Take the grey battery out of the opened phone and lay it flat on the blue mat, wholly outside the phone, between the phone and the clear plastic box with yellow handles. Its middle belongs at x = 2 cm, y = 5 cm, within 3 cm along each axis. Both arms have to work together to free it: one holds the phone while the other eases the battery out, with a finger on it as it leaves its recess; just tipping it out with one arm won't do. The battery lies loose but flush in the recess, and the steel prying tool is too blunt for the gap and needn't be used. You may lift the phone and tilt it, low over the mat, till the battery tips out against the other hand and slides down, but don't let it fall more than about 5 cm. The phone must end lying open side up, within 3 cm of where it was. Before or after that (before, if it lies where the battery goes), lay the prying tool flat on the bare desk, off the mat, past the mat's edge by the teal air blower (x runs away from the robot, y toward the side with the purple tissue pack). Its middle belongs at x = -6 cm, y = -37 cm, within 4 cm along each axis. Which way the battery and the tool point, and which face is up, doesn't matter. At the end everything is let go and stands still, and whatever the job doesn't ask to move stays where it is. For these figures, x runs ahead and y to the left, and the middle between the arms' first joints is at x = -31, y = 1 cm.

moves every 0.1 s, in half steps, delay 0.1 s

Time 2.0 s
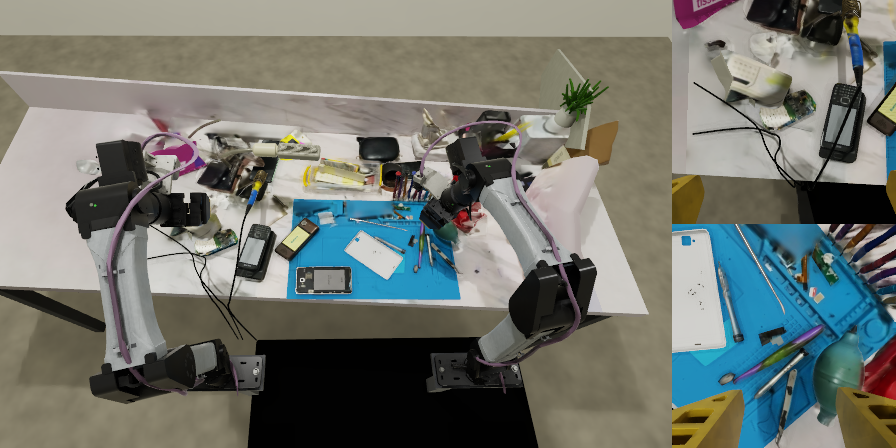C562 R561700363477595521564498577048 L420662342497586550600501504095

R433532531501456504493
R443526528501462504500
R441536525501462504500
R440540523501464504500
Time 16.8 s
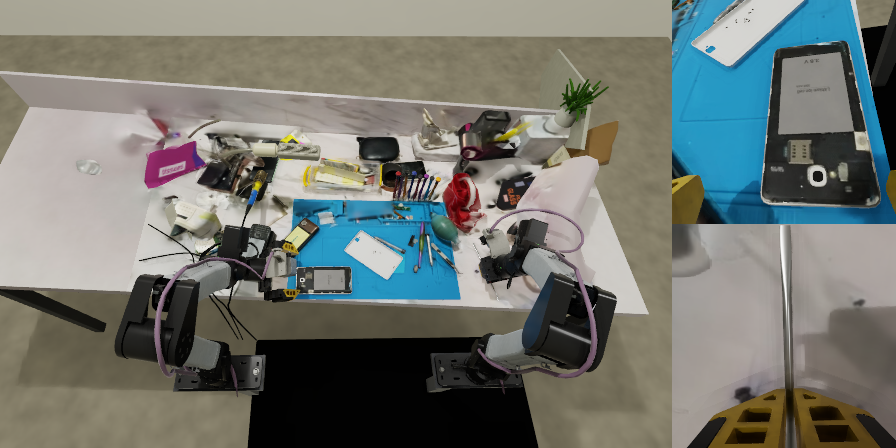C562 R606738340492595529597501523004 L478727333583553514507515401095

R504494499 L502496499
R504494499
R504494499
R504494499
R504494499
R503494500
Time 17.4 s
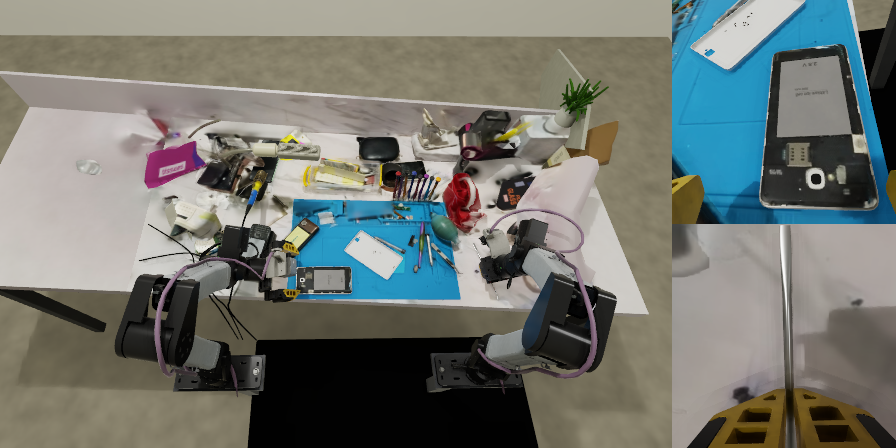C562 R607738340493596529597501522004 L478726333584552514507515401095

R503494500
R498494501
R498494501
R497494502
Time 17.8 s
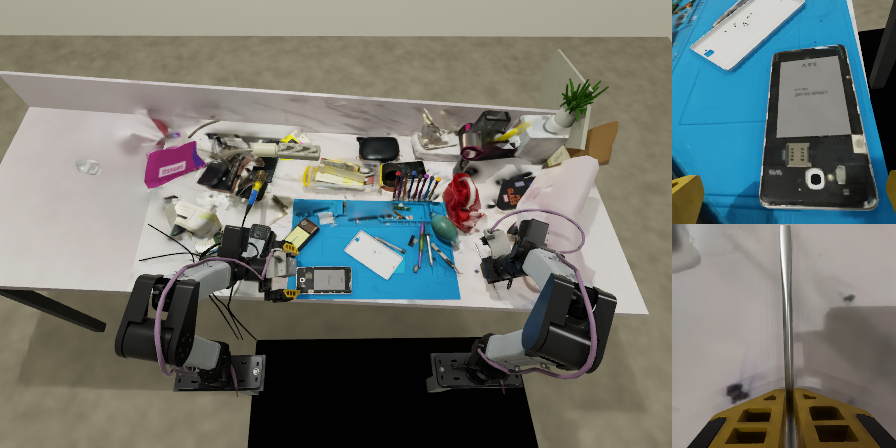C562 R607738340494596529598499522004 L478726333584552514507515401095

R497496502
R497496502
R497494502501498504519 L512510499492502503500
R497494502501498504519 L524522495485504504500
R494494502501498504513 L525528493481506505500
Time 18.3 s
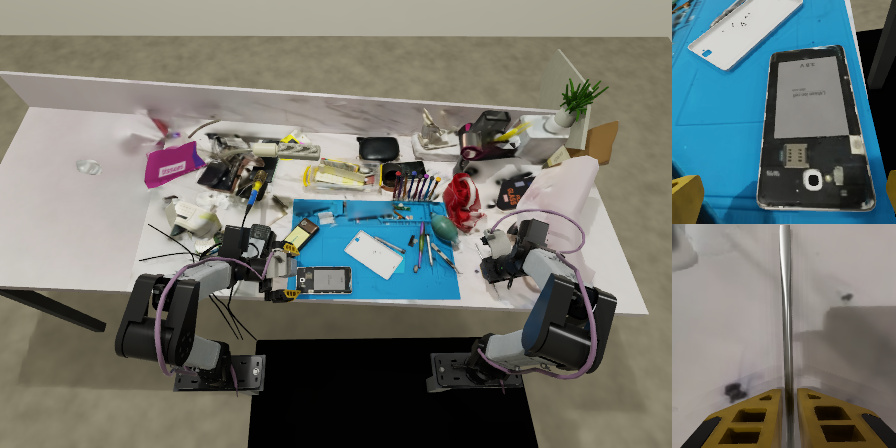C562 R608738340495596529598499522014 L479727332584553512505514401095

R492494503 L518532497481502505500
R494472505 L508528501484500505500
R494448505 L506528501485500504500
R492422506 L504528499486500505500
